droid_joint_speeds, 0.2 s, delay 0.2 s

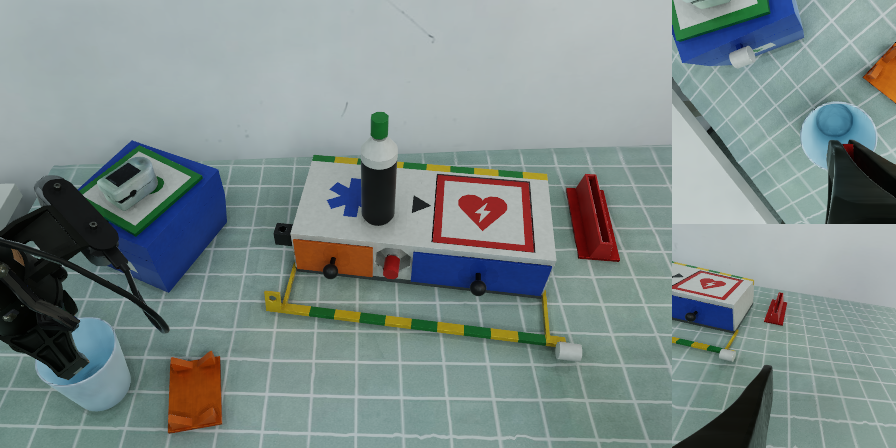R joints 1 2 -2 -10 24 -4, 170 -309 154, 95 -7 -30, -2 -99 17, 100. L joints -5 78 -49 9 49 32, 279 289 131, 31 7 -95, -67 -69 -27, 7. Camera 10 22 557, 66 3 -75, 0 -100 -4

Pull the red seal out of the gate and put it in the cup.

[0.00, 0.00, 0.00, 0.00, 0.00, 0.00, 0.00, 0.00, -0.01, 0.00, 0.00, 0.00, 0.00, 1.00]
